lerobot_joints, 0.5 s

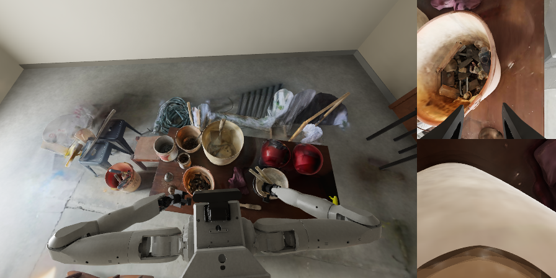R joints -20 -95 74 124 61 2 30, 299 -423 117, 34 5 -94, 35 92 17, 31. L joints 5 94 -49 -148 9 20 22, 243 176 268, 20 -54 -82, -92 17 -34, 40. Camera 48 35 1450, 47 -3 -88, -7 -100 0
{"right_j1.pos": -20.4, "right_j2.pos": -95.0, "right_j3.pos": 74.3, "right_j4.pos": 123.6, "right_j5.pos": 61.2, "right_j6.pos": 2.3, "right_j7.pos": 29.6, "right_grip.pos": 35, "left_j1.pos": 5.1, "left_j2.pos": 94.3, "left_j3.pos": -49.0, "left_j4.pos": -147.5, "left_j5.pos": 9.1, "left_j6.pos": 20.5, "left_j7.pos": 21.7, "left_grip.pos": 44}

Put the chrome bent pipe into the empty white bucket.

{"right_j1.pos": -20.3, "right_j2.pos": -95.0, "right_j3.pos": 74.3, "right_j4.pos": 123.6, "right_j5.pos": 61.3, "right_j6.pos": 2.1, "right_j7.pos": 29.7, "right_grip.pos": 51, "left_j1.pos": 5.1, "left_j2.pos": 94.3, "left_j3.pos": -49.0, "left_j4.pos": -147.5, "left_j5.pos": 9.1, "left_j6.pos": 20.5, "left_j7.pos": 21.7, "left_grip.pos": 45}
